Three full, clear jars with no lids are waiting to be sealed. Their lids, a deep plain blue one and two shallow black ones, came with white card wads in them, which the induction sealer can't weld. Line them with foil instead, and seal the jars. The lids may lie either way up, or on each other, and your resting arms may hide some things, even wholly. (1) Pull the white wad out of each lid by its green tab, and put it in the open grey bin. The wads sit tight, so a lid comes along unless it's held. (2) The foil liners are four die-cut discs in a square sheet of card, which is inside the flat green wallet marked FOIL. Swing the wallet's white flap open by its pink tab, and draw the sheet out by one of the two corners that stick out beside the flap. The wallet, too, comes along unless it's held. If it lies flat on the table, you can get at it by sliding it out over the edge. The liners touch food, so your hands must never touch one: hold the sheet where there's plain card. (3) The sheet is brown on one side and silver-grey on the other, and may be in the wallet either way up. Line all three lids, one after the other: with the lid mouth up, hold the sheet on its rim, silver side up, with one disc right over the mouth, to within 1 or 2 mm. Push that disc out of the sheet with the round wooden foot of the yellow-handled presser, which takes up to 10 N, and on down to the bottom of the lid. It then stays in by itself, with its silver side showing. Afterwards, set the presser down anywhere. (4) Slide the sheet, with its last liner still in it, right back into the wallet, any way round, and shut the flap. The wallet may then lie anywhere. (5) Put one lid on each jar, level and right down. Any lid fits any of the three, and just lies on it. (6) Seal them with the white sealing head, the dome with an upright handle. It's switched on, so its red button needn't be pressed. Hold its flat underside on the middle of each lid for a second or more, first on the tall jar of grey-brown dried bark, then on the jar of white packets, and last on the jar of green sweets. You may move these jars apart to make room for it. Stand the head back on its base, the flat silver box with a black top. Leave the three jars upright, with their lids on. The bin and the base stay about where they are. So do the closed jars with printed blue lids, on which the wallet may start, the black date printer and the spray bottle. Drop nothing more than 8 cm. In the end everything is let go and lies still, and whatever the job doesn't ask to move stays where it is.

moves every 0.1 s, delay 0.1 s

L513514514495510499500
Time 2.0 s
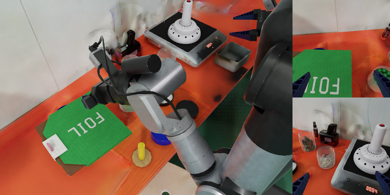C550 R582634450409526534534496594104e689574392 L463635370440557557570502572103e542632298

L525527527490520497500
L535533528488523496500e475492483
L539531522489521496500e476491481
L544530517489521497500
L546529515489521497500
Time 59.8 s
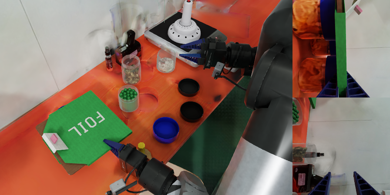C550 R530640419400500502500400500037e654608434 L466670343415499553501400500012e531617266

L500500500500500500490
hold
hold
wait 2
R491500486 L500477501499500501490
R483500472 L500454501
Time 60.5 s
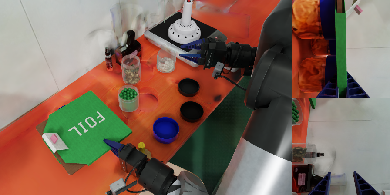C550 R530640418400500502500400499037e654609433 L466669343415500552501400501012e531616265

R479499465 L504450510490501513490
R481500465 L509460518480501523490
R489500479 L510471519476500527490
R497501493 L509474519476500528490
L510478519476500528490
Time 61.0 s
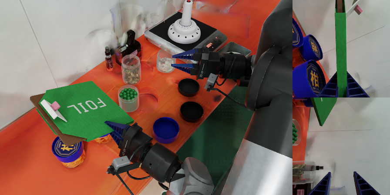C550 R522640405400499501501400500037e650618424 L469649350418488555537414536012e529612261

L510480520476500528490
L510483520475500528490
L510485520475501528490
L510487520475501528490
L510488520474500528490
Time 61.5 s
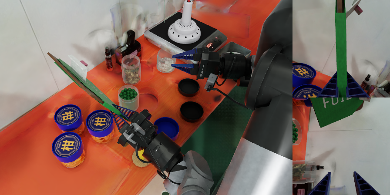C550 R522640405400500502500400500037e650618424 L474641359427476564567461563012e529613263

L510490519474500528490
L510489519475501528490
L508491519475501529490
L509491520475501529490
L509493520475501528490
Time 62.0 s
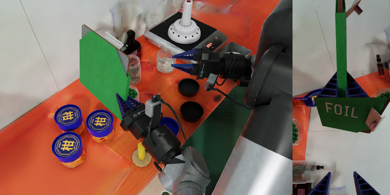C550 R522640405400500502500400500037e650618423 L480638370441477577568538563012e526612263

L509493519475501528490
L509495519475500528490
L509497519476500528490
L510501519476501528490
L510503519475500528490
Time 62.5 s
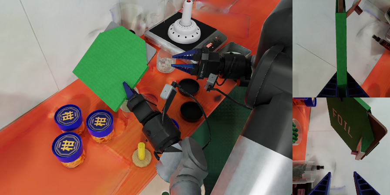C550 R522640405400500502500400500037e650618423 L485638380451489587533590530012e526612263

L510505519475500527490
L510505519476500527490
L505502511487500516490
L502498504498500503490
hold
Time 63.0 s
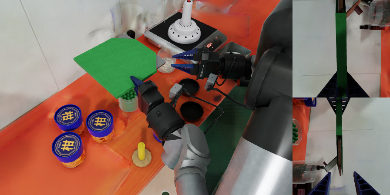C550 R522640405400500502500400500037e650618423 L488641386453500588500600500012e528615265

hold
L500498500
hold
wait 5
R491500501
R482500502
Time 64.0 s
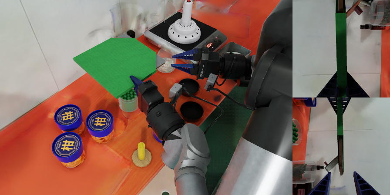C550 R521640405400500502500400500037e649618423 L488640386453500588500600500012e528615265

R477498503
R477498503
R482499502
R487499502
R494499501501500500463
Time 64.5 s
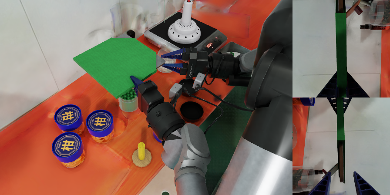C550 R512640406400500502500400500037e643622422 L488640386453500588500600500012e528615265

R498498501501500500463
R500499500500500500477
hold
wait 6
R504500505 L497500498
R509500509 L495500495
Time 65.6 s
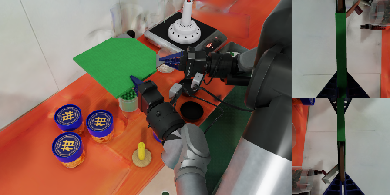C550 R511640406400500502500400500006e643622422 L488640386453500588500600500012e528614264

R519500518 L489501490
R525500525 L485501486
R528501528 L482501484
R527500527 L484500486
R528500526 L483501486
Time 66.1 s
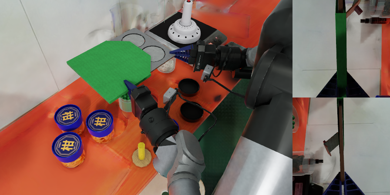C550 R523640418400500502500400500006e650612431 L482640380453500588501600500012e524609261

R528500526 L483501486
R528500526 L483501485
R527501526 L484500485
R528501527 L483500485
R528501527 L483501485
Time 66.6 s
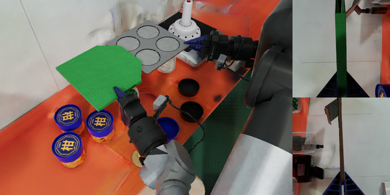C550 R536640430400500502500400500006e656601439 L475640374453500588501600500012e521604259

R517502516 L489501491
R505502505 L496501497
hold
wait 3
R521508504 L499500495511500488490
R543515507 L498499490522500476490
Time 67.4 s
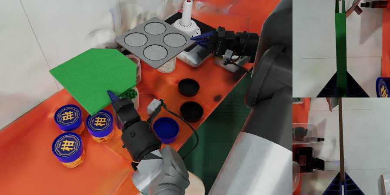C550 R542640435400499502501400500005e658594442 L471640370453499588504600504012e519601258

R554524509 L498501488525500473490
R553522509 L498501489525500473490
R553521510 L498502489525500473490
R554521509 L498501489525500473490
R554521509 L499501489525500472490
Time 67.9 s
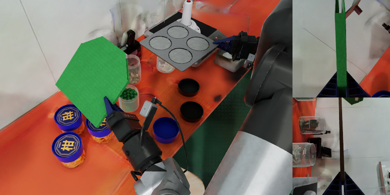C550 R568649440400499502501400500005e663591440 L470639364448483584549574546012e519604260

R553522509 L498501488526500472490
R553521508 L498501488526500472490
R553521508 L498502488525500473490
R532514505 L498501488525500472490
R511506502 L498502488525500472490
